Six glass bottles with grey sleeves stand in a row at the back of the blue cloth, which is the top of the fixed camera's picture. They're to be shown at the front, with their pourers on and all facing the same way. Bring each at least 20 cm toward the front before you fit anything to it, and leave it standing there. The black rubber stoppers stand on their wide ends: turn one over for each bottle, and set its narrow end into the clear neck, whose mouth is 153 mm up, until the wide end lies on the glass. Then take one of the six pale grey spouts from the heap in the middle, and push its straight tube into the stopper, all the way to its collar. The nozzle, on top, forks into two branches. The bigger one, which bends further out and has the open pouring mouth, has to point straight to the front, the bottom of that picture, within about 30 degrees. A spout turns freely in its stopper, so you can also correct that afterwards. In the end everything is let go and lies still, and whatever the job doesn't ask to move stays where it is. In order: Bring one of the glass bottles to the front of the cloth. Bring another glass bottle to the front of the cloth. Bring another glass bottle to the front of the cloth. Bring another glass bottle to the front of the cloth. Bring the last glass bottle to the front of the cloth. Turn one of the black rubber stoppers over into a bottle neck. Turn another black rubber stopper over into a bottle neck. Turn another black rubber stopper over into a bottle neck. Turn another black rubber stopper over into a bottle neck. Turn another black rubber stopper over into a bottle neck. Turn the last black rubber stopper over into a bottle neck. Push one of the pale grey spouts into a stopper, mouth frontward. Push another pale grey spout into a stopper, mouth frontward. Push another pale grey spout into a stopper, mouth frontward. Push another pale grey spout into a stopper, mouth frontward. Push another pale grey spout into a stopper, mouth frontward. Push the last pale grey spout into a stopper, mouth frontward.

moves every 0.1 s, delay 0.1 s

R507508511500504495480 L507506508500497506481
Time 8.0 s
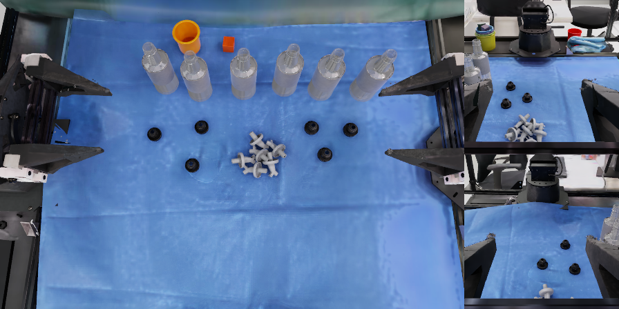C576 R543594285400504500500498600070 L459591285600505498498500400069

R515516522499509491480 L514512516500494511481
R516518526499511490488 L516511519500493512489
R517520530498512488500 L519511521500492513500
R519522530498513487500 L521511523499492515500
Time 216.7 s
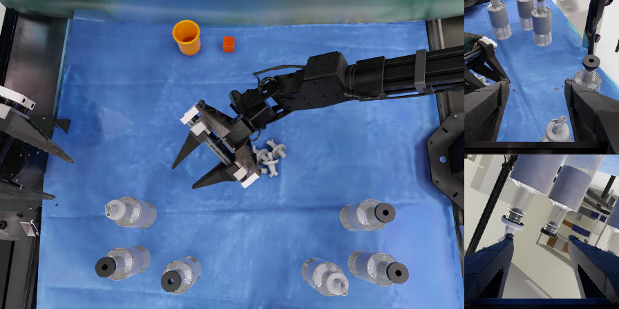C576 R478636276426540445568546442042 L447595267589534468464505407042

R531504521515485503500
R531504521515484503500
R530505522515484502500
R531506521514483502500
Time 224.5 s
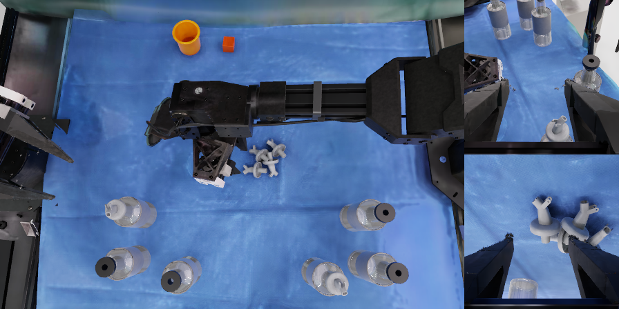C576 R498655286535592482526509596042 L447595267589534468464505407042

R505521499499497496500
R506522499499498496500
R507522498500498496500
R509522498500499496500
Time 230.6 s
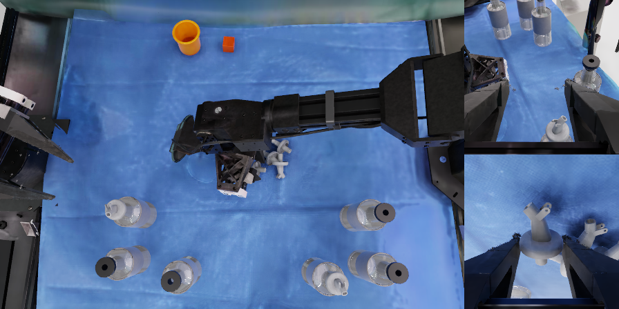C576 R508662283540590483523509597030 L447595267589534468464505407042

R499456501
R499462501
R500477501
R500486501
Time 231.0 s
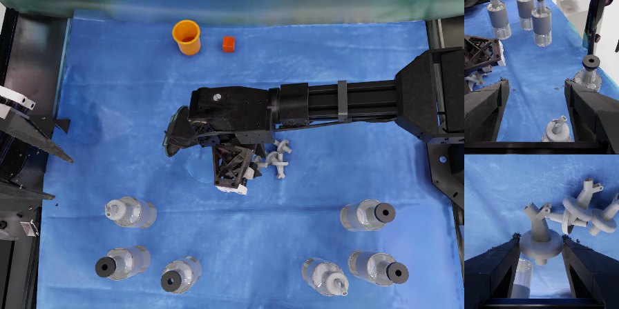C576 R508651283540590483522509597030 L447595267589534468464505407042

R500492501
R499493501
R499493501
R500494501
R500495502
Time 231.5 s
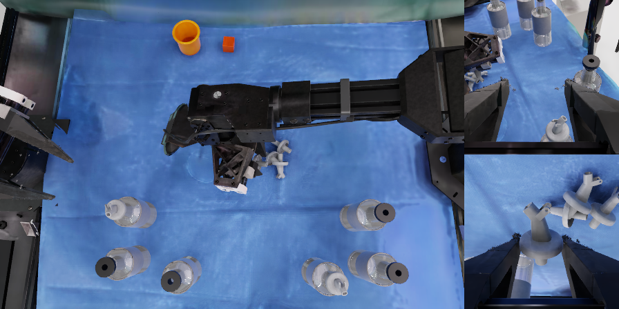C576 R507650283539591483523509597030 L447595267589534468464505407042

R500497502
hold
hold
hold
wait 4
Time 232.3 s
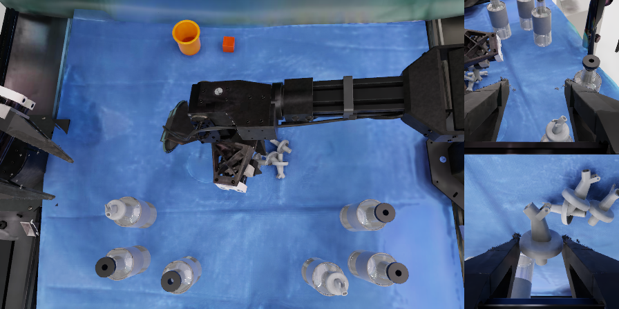C576 R507649283538591483523509597030 L447595267589534468464505407042

R496494494502499507490
R491488488503498515490
R488484484503497520490
R488485480503495521490
R488486479503495521490
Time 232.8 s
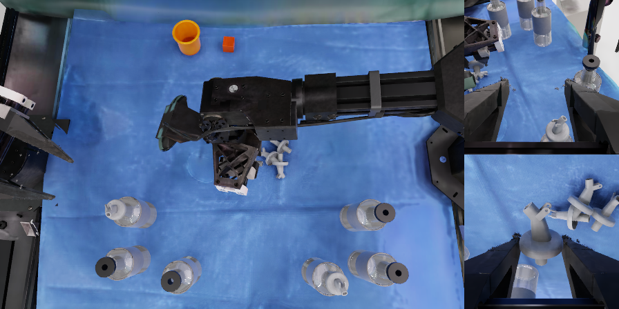C576 R503643280518597486521510597030 L447595267589534468464505407042

R488486479503495522490
R487487480503494522490
R487488480503494521490
R486488480503494521490
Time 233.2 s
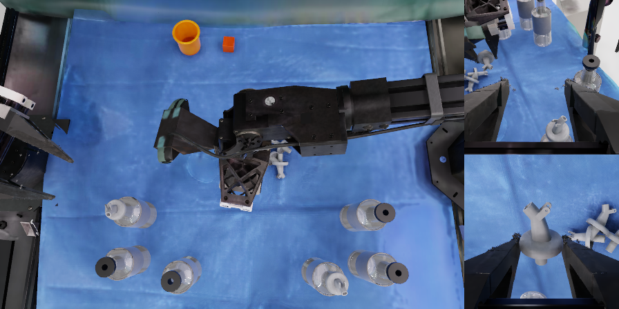C576 R499636275492599489514512598030 L447595267589534468464505407042

R486489480503494521490
R486489478502493522490
R485489477502493522490
R485491478502493521490
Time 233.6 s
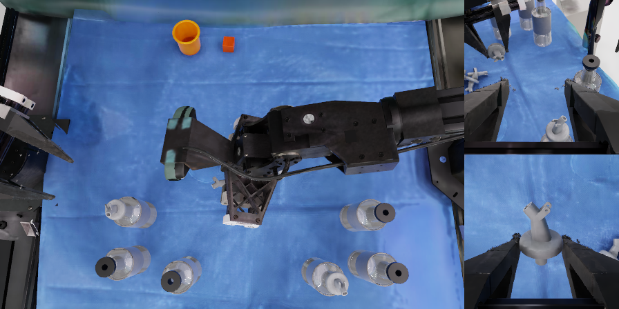C576 R494630269466594490506513599031 L447595267589534468464505407042

R485491477502493521490
R484491476502493522490
R484492476502493522490
R484493476502492522490
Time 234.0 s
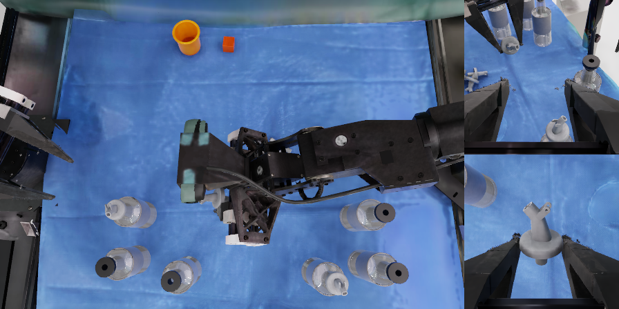C576 R488624263443581488497513599031 L447595267589534468464505407042

R483493475502492521490
R483494475501493521490
R483496473501493521490
R483497473501493522490
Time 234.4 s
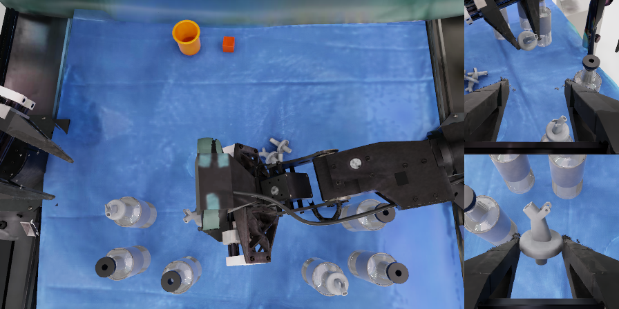C576 R482619256424564484488510599031 L447595267589534468464505407042

R483498472501492522490
R483502472500492520490
R483507472500493519490
R483509471500493520490
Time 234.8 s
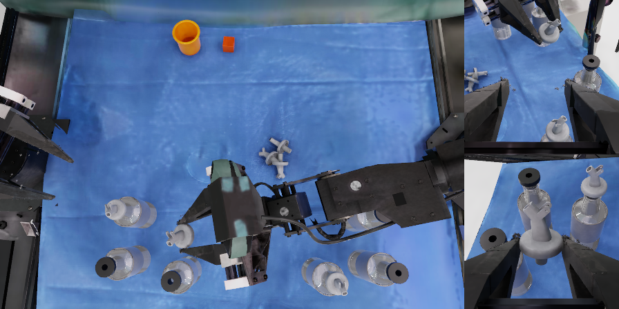C576 R477613248411540478478506597031 L447595267589534468464505407042

R483510470499493520490
R483512471499493520490
R484513473499493519490
R489512479499495513490
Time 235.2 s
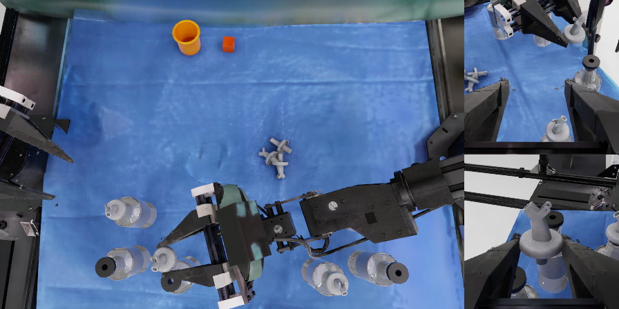C576 R471613241406516471471503596031 L447595267589534468464505407042

R493513480499496510490
R495515481499496509490
R495516482500496509490
R497514485500497507490
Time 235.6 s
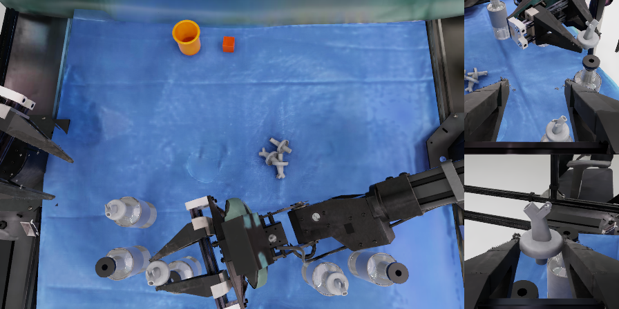C576 R469615237405504468468502595031 L447595267589534468464505407042

R499514488501498504490
R501515490
R502517490
R503520491
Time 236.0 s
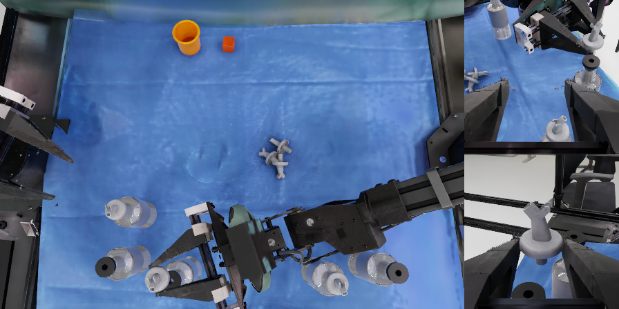C576 R469616235406500467467501594031 L447595267589534468464505407042

R503521492501498500490
R503520493
R503519494
R502517494
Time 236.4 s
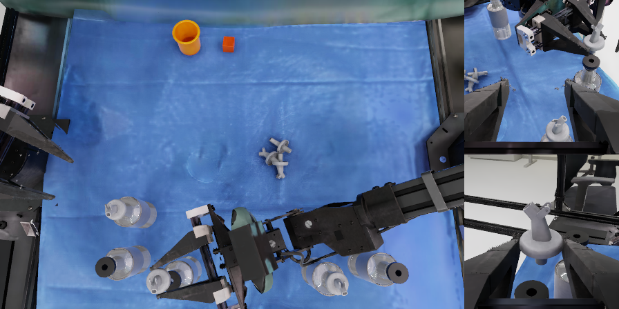C576 R470617235406498467467500594031 L447595267589534468464505407042

R502517495
R502517495
R502516495
R502513495
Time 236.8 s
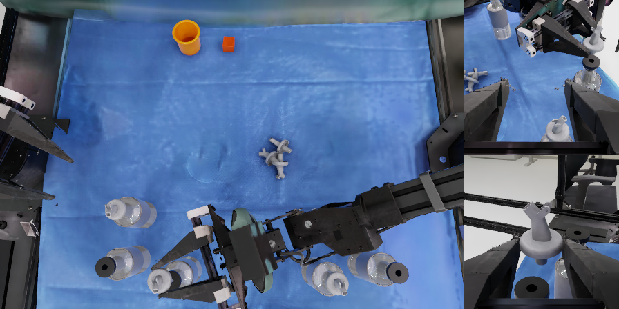C576 R470619235406499466466500594031 L447595267589534468464505407042

R502508496
R501505498
R500503499
hold
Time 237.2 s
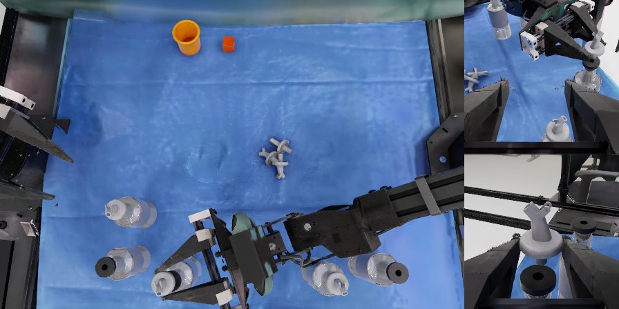C576 R470621233406500466466500594031 L447595267589534468464505407042

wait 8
R500498501
hold
hold
R501502501
R502505499
R502505500
R502507500
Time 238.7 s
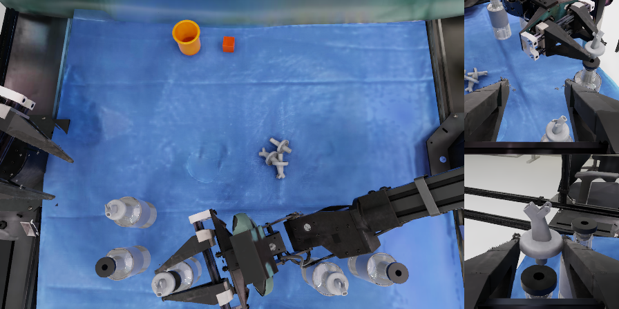C576 R470621233406499465465500594031 L447595267589534468464505407042

R502506500
R502505500
R502504500
R502504500
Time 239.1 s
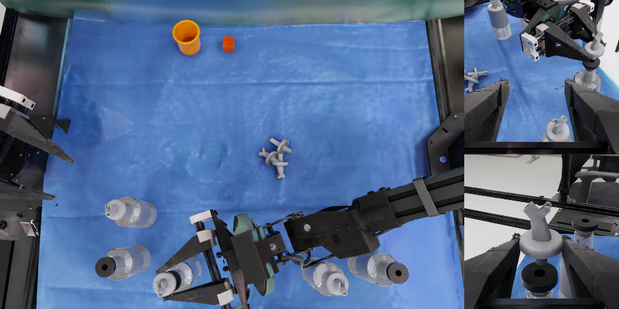C576 R471622233406499465465500594031 L447595267589534468464505407042

R501503500
R500502500
hold
hold
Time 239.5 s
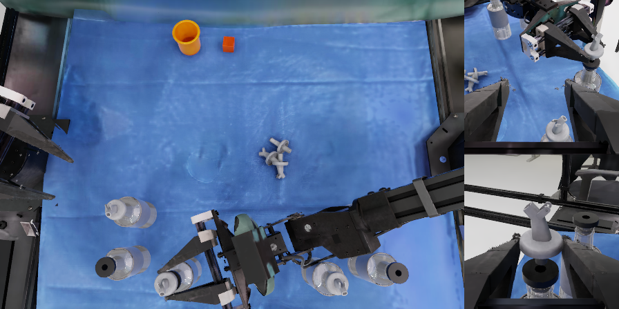C576 R471623233406500465465500594031 L447595267589534468464505407042

R501501500
R501501500
R501504500500500499490
R500506500
R500509500501500498490
R500506500
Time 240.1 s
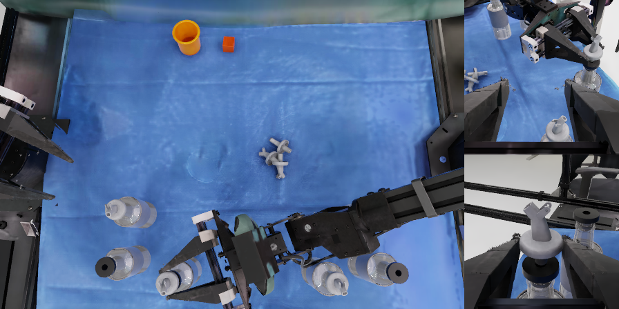C576 R471624233406501465465500594031 L447595267589534468464505407042

R500506500500500500490
R500508500
R501509500500500501490
R500508500
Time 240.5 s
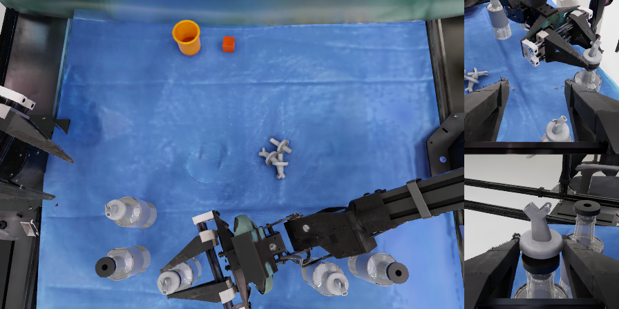C576 R471627233406501465465500594031 L447595267589534468464505407042

R500507500
R500508500
R500507500
R500504500
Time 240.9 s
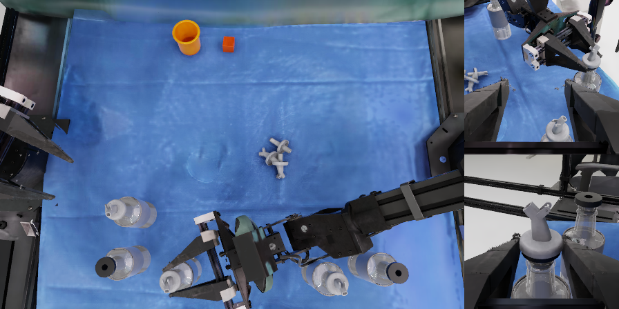C576 R471630233406501466466499594031 L447595267589534468464505407042

hold
hold
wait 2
R500500500499500501514
R500499500500500501513
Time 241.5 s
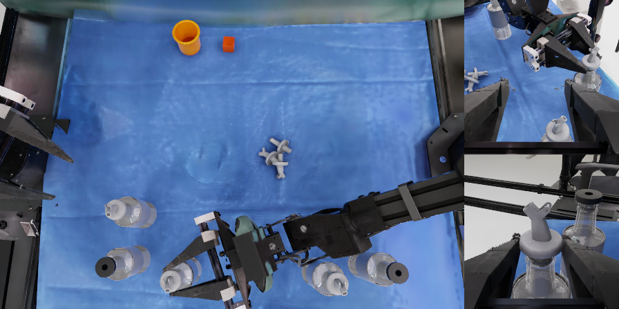C576 R471630233406500466466499594036 L447595267589534468464505407042

R501498500500500500511
R501497500
R506489504
R511479507
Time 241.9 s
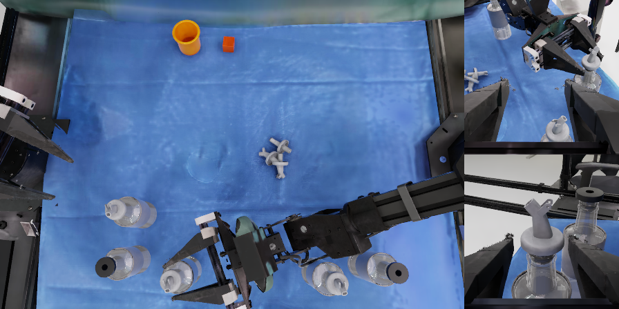C576 R472631233406502466465499594042 L447595267589534468464505407042

R516473513499502497500
R518474519499504493500
R517486526499506487500
R516496530499507483500
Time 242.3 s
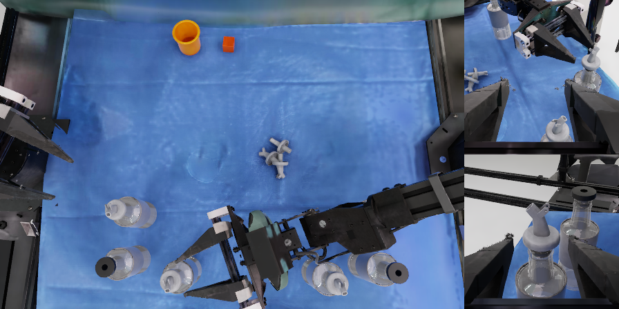C576 R478626236406510467467501595042 L447595267589534468464505407042

R514503536499509481500
R514505537498510480500
R515506537497510480500
R515506536497509480500
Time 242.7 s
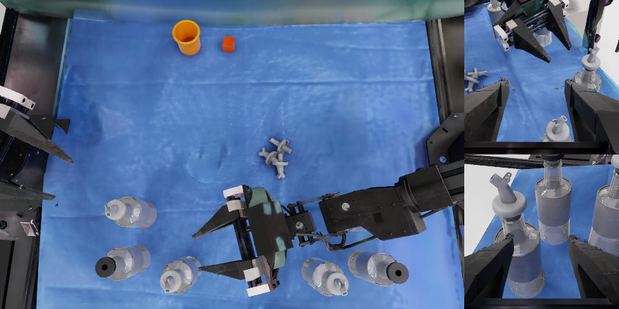C576 R483630247409534476477508597042 L447595267589534468464505407042

R515506536496510481500
R515506536496510481500
R515506535496510481500
R515507535496510481500
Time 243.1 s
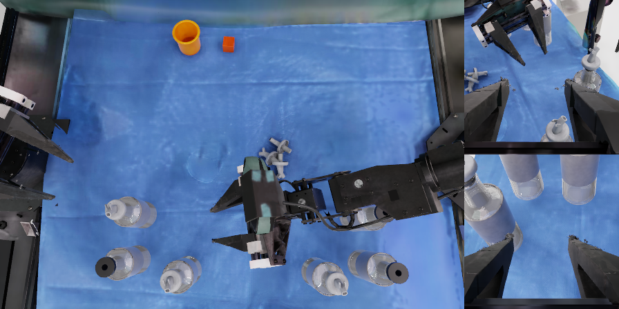C576 R490636258420558484492515598042 L447595267589534468464505407042

R514506534495510481500
R512503532494511482500
R511502531494511483500
R511501532494511483500
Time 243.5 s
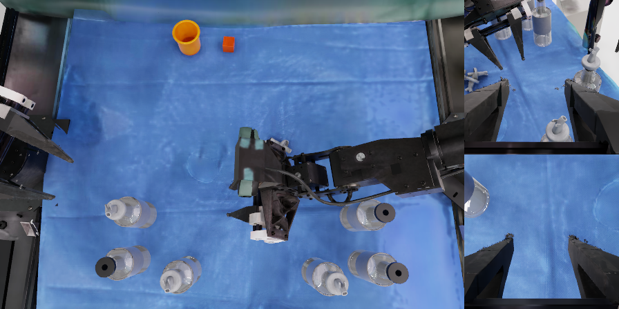C576 R495641267434574489506520598042 L447595267589533468464505407042

R510501531493510483500
R510500532492511483500
R510502530492511483500
R510504530493510483500
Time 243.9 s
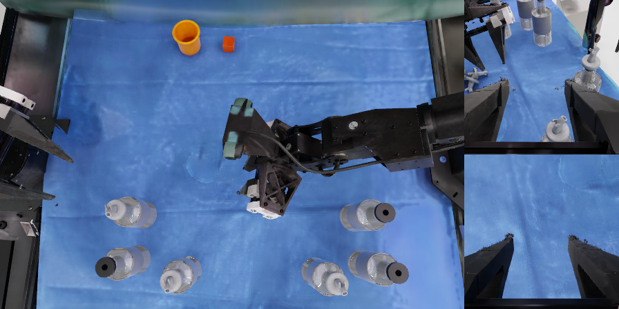C576 R501644278453588489523525594042 L447595267589533468464505407042

R511507529492510482500
R511508529491510482500
R511508528491511482500
R510507528490511482500
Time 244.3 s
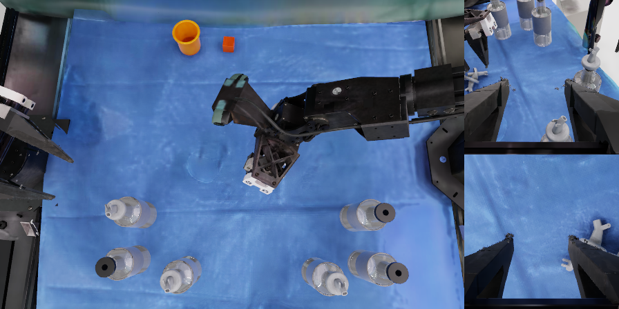C576 R506648286473595484539526588042 L447595267589533468464505407042

R510506527490510482500
R511507528490510483500
R511506527489509483500
R509505524490508485500
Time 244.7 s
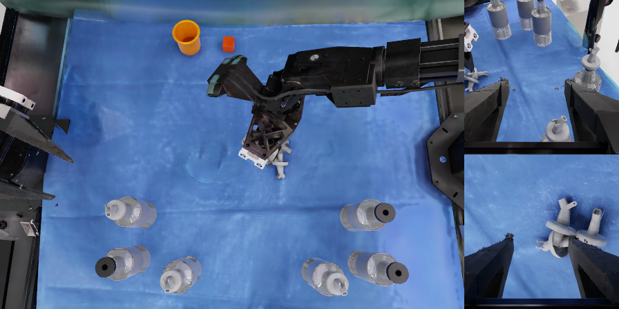C576 R511651293490597476552526582042 L447595267589533468464505407042

R506502519492507489500
R504501516494506491500
R503501513494505492500
R503501513494505493500
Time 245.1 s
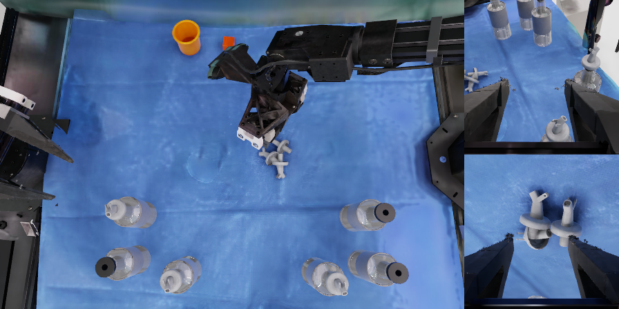C576 R513653298501595468559525577042 L447595267589533468464505407042

R502500512495504494500
R501499512496504495500
R501499511496504495500
R502499511496504495500
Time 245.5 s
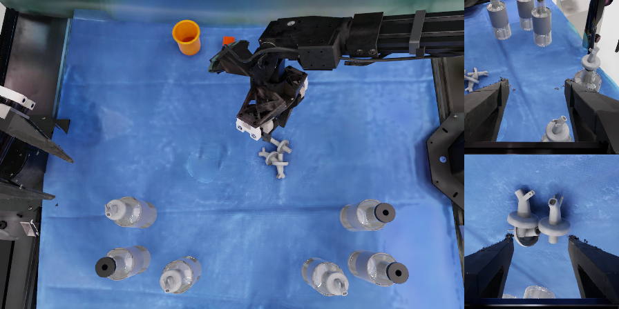C576 R515654301507593463563524574042 L447595267589533468464505407042

R501498510497504497500
R500498509498503498500
R498497506
R497497504
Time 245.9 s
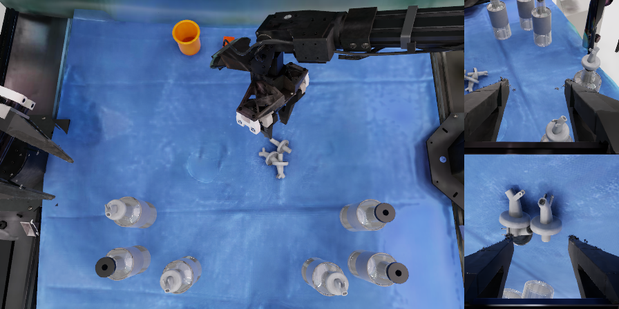C576 R516655302510591461565524572042 L447595267589533468464505407042

R497497504
R498497504
R499498504
R499498503
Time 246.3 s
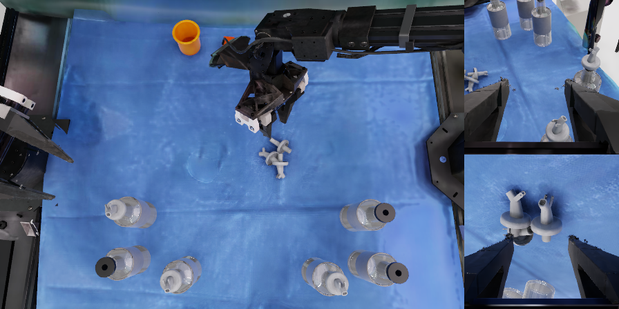C576 R515654303509591460566524571042 L447595267589533468464505407042

R499499501
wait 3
R500503500
R500505500500500501500
R501508499
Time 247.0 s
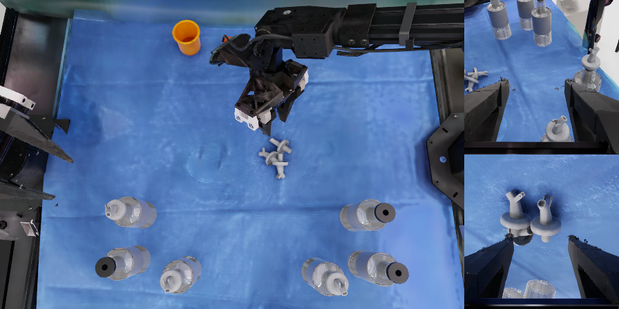C576 R515654303509591460567524570042 L447595267589533468464505407042

R503510498499500501500
R505513497
R505512498499500500500
R506513498499500500500
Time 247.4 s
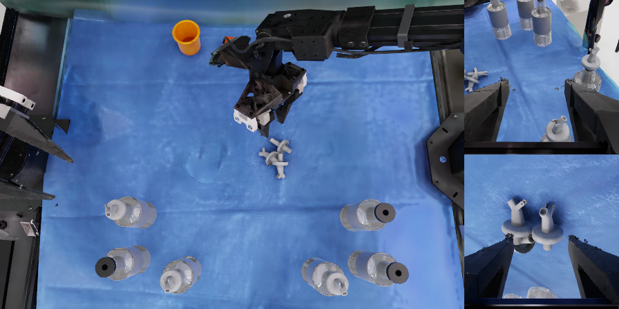C576 R514657303507591460567526570042 L447595267589533468464505407042

R505512498
R506512497
R505512496
R506512495
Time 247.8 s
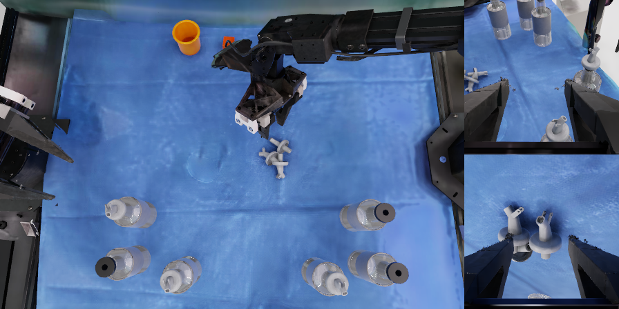C576 R515660303505591460567526569042 L447595267589533468464505407042

R505512494499498500500
R505511493
R505511492
R505510492
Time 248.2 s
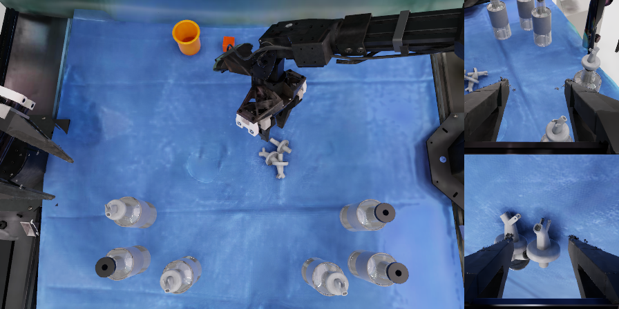C576 R515662302504591460567527569042 L447595267589533468464505407042

R505511492
R505511491
R505511491
R505508491
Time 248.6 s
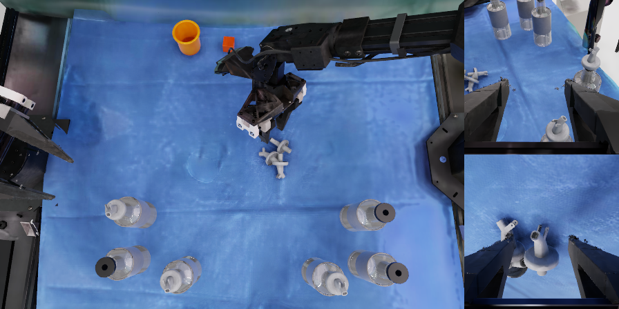C576 R515665302504591459568527568042 L447595267589533468464505407042

R505506492
R505504493
R504504493
R504504493
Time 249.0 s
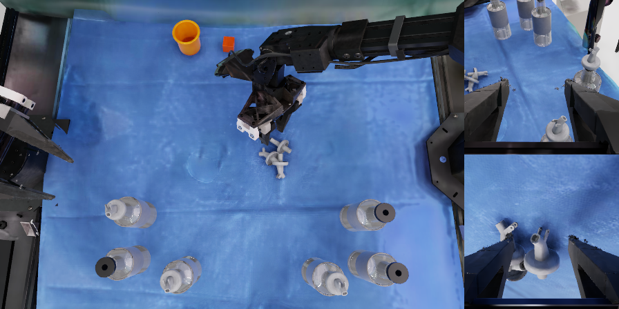C576 R515665301505591459567527569042 L447595267589533468464505407042

R503502495
R503502497
R502501499
hold
